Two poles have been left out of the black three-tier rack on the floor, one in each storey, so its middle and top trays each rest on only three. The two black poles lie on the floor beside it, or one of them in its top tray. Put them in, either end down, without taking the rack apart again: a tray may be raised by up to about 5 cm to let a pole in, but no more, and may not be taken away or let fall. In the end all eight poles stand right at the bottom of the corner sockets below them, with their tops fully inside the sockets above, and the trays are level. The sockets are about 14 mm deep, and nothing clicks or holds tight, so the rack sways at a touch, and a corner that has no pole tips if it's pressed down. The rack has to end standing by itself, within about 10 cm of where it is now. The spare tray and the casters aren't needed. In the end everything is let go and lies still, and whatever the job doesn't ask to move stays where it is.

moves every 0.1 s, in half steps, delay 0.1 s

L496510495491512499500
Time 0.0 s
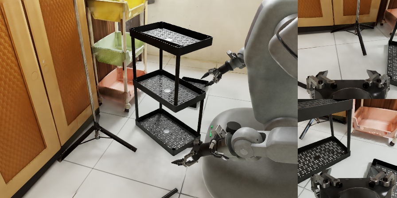C532 R576684585419559496494498600097e678629506 L524682429430559541550498587097e648605353

L491520493480526499500
L484524487476530499494
L487524488478530498494
L487524488478530500492
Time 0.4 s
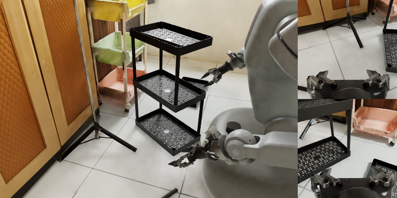C532 R576684585419559496494498600097e678629506 L522686428439565545564507577094e639606346

L486524486477528501495
L487526488476528499495
L490526491478530498500
L487524490478530498495
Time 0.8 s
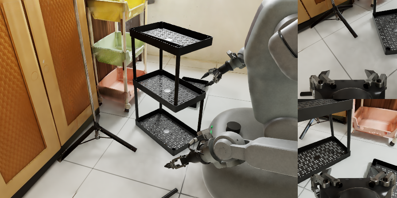C532 R576684585419559496494498600097e678629506 L520691426448573546579519559087e625606337

L489526489478530498500
L487524490478530498494
L490528487478530498500
L488526487478530498494
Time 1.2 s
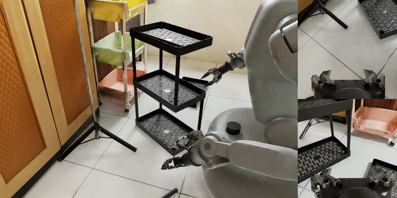C532 R576684585419559496494498600097e678629506 L517696424459580544589525537082e609605330

L488528487476530499500
L487526488476530499495
L489526489478530498500
L488526487478528498495
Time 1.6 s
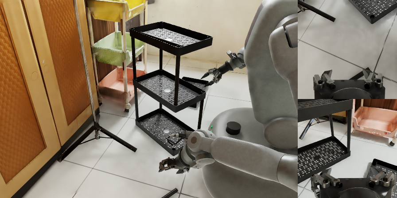C532 R576684585419559496494498600097e678629506 L515701422469587538595529511076e593603328

L488526487478528498500
L488526487478530498494
L488526487476530499500
L488526487476530499494
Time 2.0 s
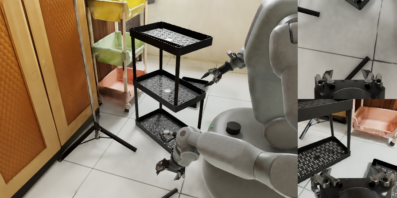C532 R576684585419559496494498600097e678629506 L513706419477593528595528486071e580603329

L489524489478530498500
L486524486478528498495e467520524
L487526488478528498500e471524529
L490526491480528497494
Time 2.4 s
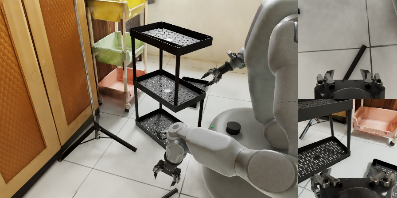C532 R576684585419559496494498600097e678629506 L510711417483597517589522461065e570605333

L488526487478530498500
L488526487478530498494
L489526489478528498500
L487526488478528498495
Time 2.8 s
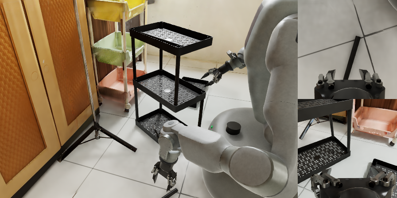C532 R576684585419559496494498600097e678629506 L508716415486599504579514440059e563609339

L489526489478530498500
L488536487478526498495
L492542490482522499500
L494534491488514498500
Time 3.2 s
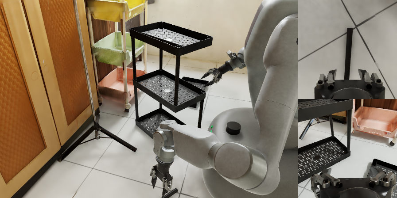C532 R576684585419559496494498600097e678629506 L505722413486599492565503424054e557612346

L496528491495504498500
L496526495
L498524496
L500520496
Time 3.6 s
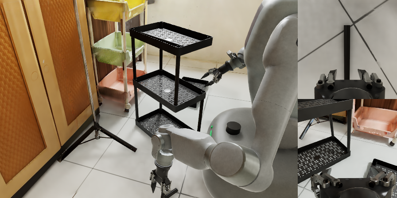C532 R576684585419559496494498600097e678629506 L505727412487599489562499421053e556614349

L498518496
L501518497
L502516499
L501516497
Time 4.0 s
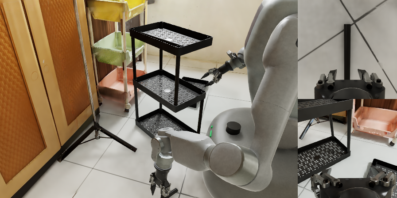C532 R576684585419559496494498600097e678629506 L504730411487598489562499421053e556615351

L501512497
L503506497
L502504499
hold
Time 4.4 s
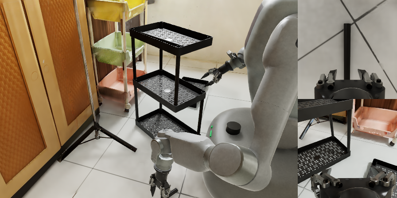C532 R576684585419559496494498600097e678629506 L504732411487598489562499421053e556616351

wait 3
L503514501
L503526501500502500500
L506532500
L503534497
L501520497498500501460
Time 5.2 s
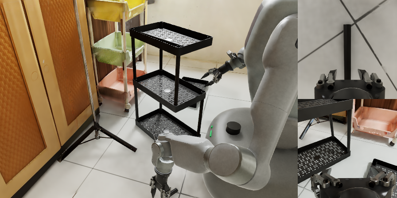C532 R576684585419559496494498600097e678629506 L504737412487599489561500421053e557618353

L500506496498500501460
L500500500500500500460
L502500499500500500475
L502500499500500500483
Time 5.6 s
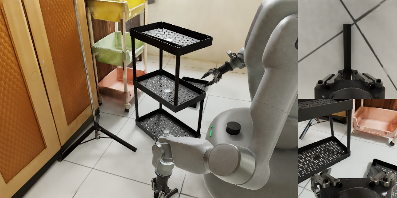C532 R576684585419559496494498600097e678629506 L504739412486598489561499421017e557618354

L500500500500500500483
L499500498500500500483
L499484498
L500470500
L499436503
L498410505
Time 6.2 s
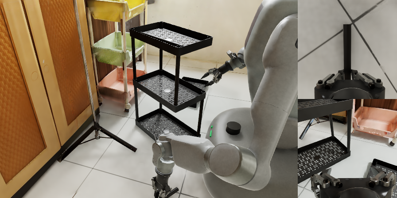C532 R576684585419559496494498600097e678629506 L505735411487598488561498421017e557617352

L492438507
L494478511
hold
hold
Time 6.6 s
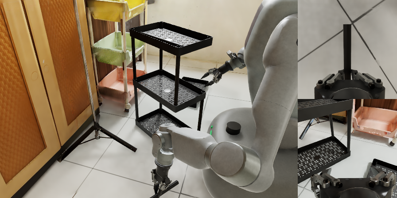C532 R576684585419559496494498600097e678629506 L505725411486598489561499420017e556613348

hold
L506460521511494491490
L514424540524488484490
L502404547529486486490
L509408548528488484490
L512414547528488484490
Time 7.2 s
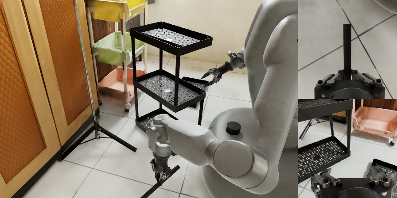C532 R576684585419559496494498600097e678629506 L508711419498600504568504426017e556608343

L510416546528488484490
L512424545528488484490e497470477
L510430546528488484490e498472479
L508438542528488484490
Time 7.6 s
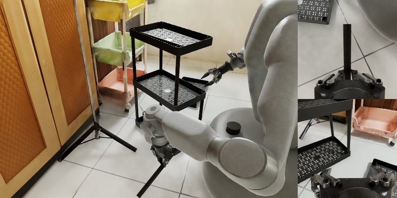C532 R576684585419559496494498600097e678629506 L512695429510596525575509435017e557603339

L507444545528486484490
L511458543526486483490
L511464543527486482490
L511474543528486484490
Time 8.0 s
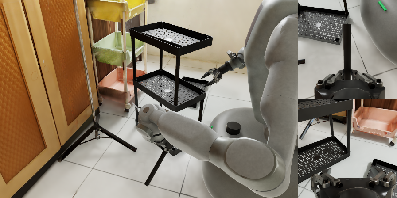C532 R576684585419559496494498600097e678629506 L515684439519587546582511444017e559602336

L510484541528486484490
L514494544527488482490
L511502543527486482490
L511510543527486482490
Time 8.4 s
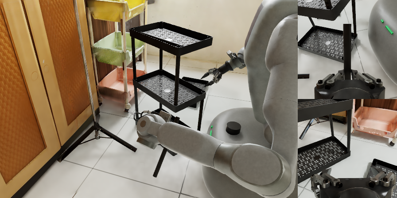C532 R576684585419559496494498600097e678629506 L518681449524573565588511455017e563606337

L512516540527486481490
L512524540527486481490
L510532541527486482490
L512538540527484481490
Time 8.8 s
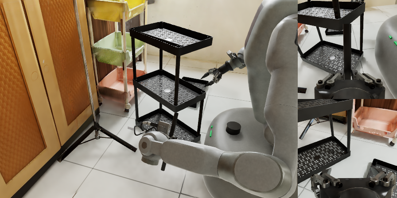C532 R576684585419559496494498600097e678629506 L522683459526554580593507465017e567614342

L512540540527484481490
L511542539524486484490
L507540534518490486490
L507534527514492488490
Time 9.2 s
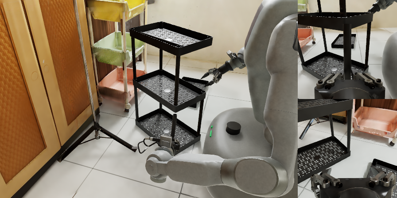C532 R576684585419559496494498600097e678629506 L525690468523535591597501475017e572623350

L502520514508494493490
L502514514
L501508519
L501506523
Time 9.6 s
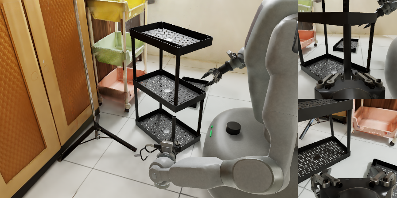C532 R576684585419559496494498600097e678629506 L526694472522529593598498478017e573627356

L500506517
L499506513
L501506513502500499490
L500504515
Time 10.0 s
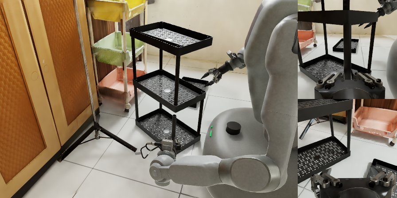C532 R576684585419559496494498600097e678629506 L526695475522529593598498478017e573628358

L502506514
L499504509
hold
hold
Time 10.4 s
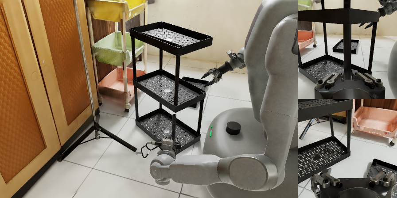C532 R576684585419559496494498600097e678629506 L526696477522528594598498478017e573629360

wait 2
L505506511
L513514521499500503490
L513510527496500502490
L509504527
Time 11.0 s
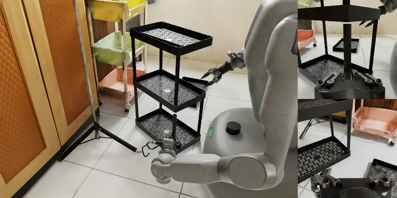C532 R576684585419559496494498600097e678629506 L527698480521529593598499478017e573630362

L505498528
L503498529
L501490519
L501484508
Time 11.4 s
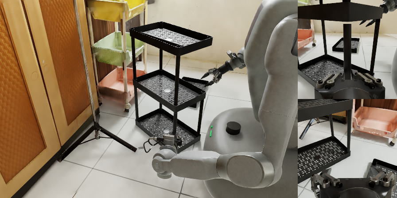C532 R576684585419559496494498600097e678629506 L528697485521530593598498478017e573631364

L501476502
L500472500
L498468501
L498466501503500501490
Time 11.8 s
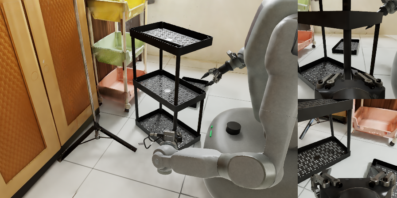C532 R576684585419559496494498600097e678629506 L529693486521530593598498478017e573630362

L499468503
L497474503504500500490
L499482507510500498490
L500490511514500497490
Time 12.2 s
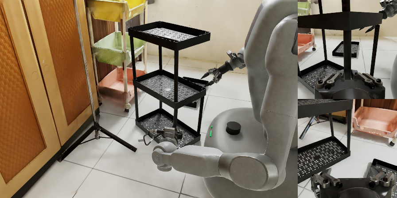C532 R576684585419559496494498600097e678629506 L529688486522528594597499478017e574630361

L499498513514498497490
L497498514514498498490
L497498508508500499490
L494504502
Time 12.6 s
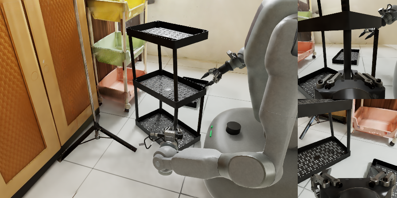C532 R576684585419559496494498600097e678629506 L529688489522519596597499478017e574632365

L494504500
hold
hold
L501496502
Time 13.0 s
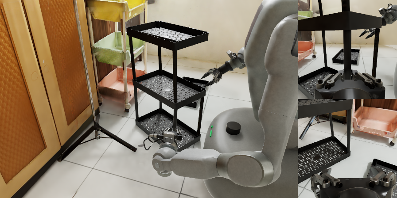C532 R576684585419559496494498600097e678629506 L529689489522519596598499478017e574632366

L501496502
L499496503
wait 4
L502502499
hold
L502504499
L502506499
L502508499
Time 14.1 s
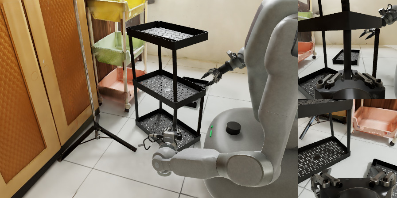C532 R576684585419559496494498600097e678629506 L529689489522518596598499478017e574632366

L502508499
L502510499
L500510500
L500508500
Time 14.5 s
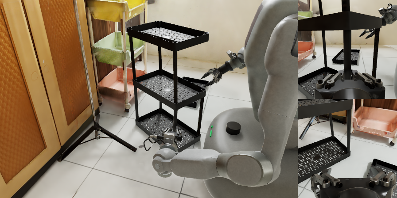C532 R576684585419559496494498600097e678629506 L529690489522518596598499478017e574632366

L500504500
hold
hold
R485474491508496503500 L500504500
R473450481516492507500 L500506500
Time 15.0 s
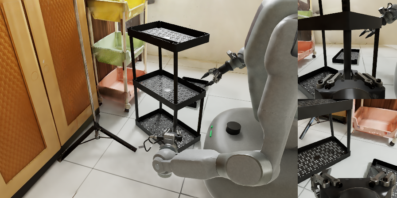C532 R576683585419559497494498600097e679629506 L529691489522518596598499478017e574633367

R466438475521490509500e529480492 L500508500
R477460481513492506500e534476504 L500506500
R478460477512490504500 L499506498
R470446480517490506500 L499506498
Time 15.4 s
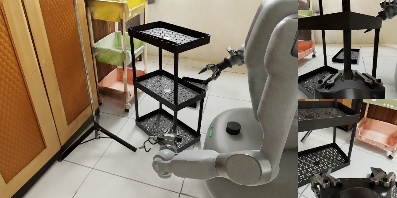C532 R571673581417555498489486598097e683626504 L529692489522518596598499478017e573633368

R466436475520488507500 L500508500
R477458481513492506500e527478508 L500506500
R478458483513492506495e531474513 L500502500500500500518
R476450477517490504495 L500502500500500500518
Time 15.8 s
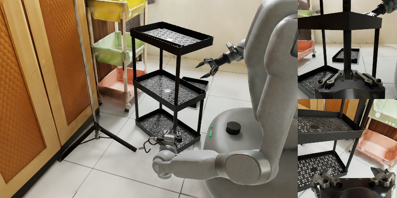C532 R565663578414552499484475595097e685624504 L529693489522518596597499478018e573633368

R467432477520488507500 L500502500500498500515
R478454483513492506500 L499504498500498500505
R480454489513492506500e519482520 L496502474500500500513
R478444487517490506500e522478528 L489498453500500500512
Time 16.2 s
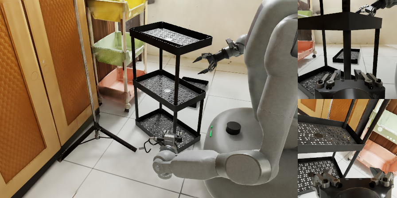C532 R560652575412548499480464591093e688622506 L529692489522518596598500478035e573633368

R472432479520486507500 L483498438498498501509
R481454484513490506500 L491500461
R484454492512492504500 L496486474502500499500e512496487
R480440493517490506500 L500470474e516494481
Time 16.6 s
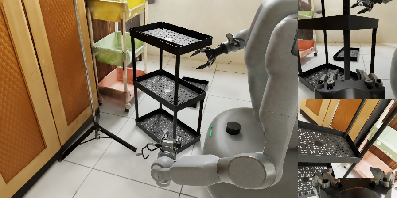C532 R556642571411545498475454585093e690620510 L527692480522518596598500478045e574631363

R477426490520486507500 L495466467503498497500
R484450493513490506500 L497476477
R480432493516488507493 L503458486503498497500
R475404491523484508493 L509432490506498493500
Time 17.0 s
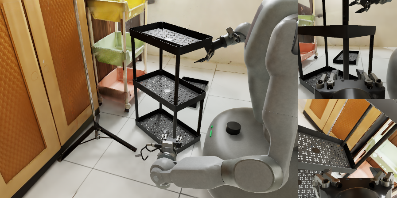C532 R552630570409541496471444578092e690619515 L527686475522516596598498478045e576629358

R472378494527480513492 L510414498508498493495
R477380496526480511500 L515410509508500493495
R482382503524482512494 L519408514508500493493
R484380504522480513500 L519406514510500492495
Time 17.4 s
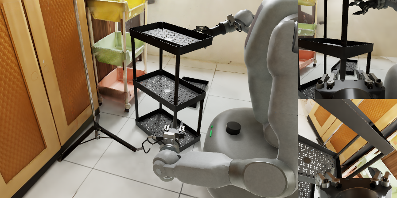C532 R547608568407536490466431564083e687618527 L529669475522510597598493479041e579626352

R487380505519482514493 L520406513510500492494
R489380509517482515495 L518408512510500492500
R485384495514484518490 L518408512510500492494
R479386485510486520493 L519408514509500490500
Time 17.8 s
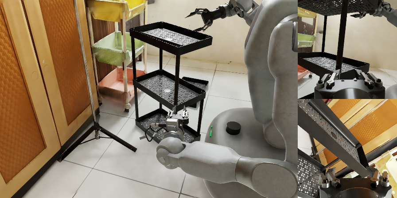C532 R545584567406527480467420550075e681615541 L533651478522502598597487478035e582623347

R462410453508486520489 L523410514511500489494
R447430433510488520492 L524410516511502489500
R447466422512488508490 L522424513509502490493
R454486430513492501493 L517436510508502493495e513504501
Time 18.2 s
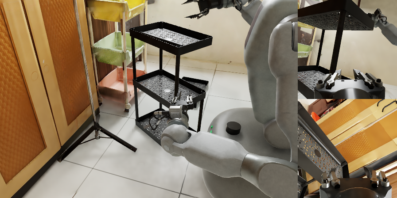C532 R537567558405516474474413543063e675613550 L537633481522493597595480477029e584621345

R456492434513492501500 L517446510507502491500e513506506
R472494451509494501500 L510462509506500493500
R472502453513494495495 L512462508506502493494
R461502447518494491500 L518452512508504488494
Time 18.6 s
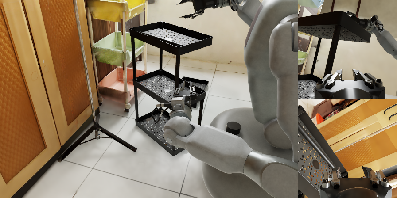C532 R529565547406518472473410535057e672608558 L540623483523487596594476474025e586622346

R457504436521490489500 L521444515510504487500
R460510439526490485500 L525442518511504485493
R461514442531490481500 L531440522514508481494
R475510459523492487500 L526460515510506487495
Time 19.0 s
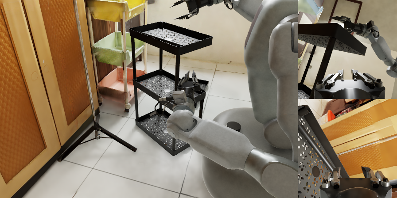C532 R521566537409530471464409520053e667593571 L544612486525477594590469469017e587624348

R479514465524492484495 L526472517511508485493
R475516465527492481495 L531472522513510480494
R475516469533490476495 L537480528514514477493
R479520476534490473500 L535486529515514479500
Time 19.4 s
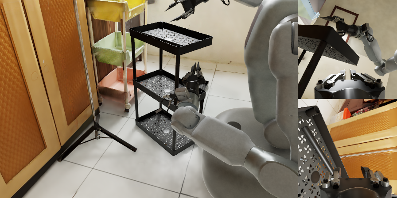C532 R516568528415545472453412502049e661564582 L550605490527465590583461460008e588628353

R481516484537492474500 L526492537512512482500
R483518485536492477500 L517492543507508486500
R484514487534490478500 L509492548503504492496
R487512488531490476500 L506492552503502497500
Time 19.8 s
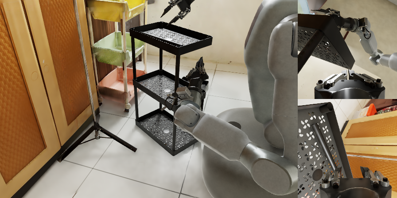C532 R513572524427565479439424480047e652526580 L555602497529455584575456450001e588633362

R486508493532490478500 L501492549
R488508492534488478500 L499492550
R491510495532488478495 L496492549
R492508497532488478495 L498492548
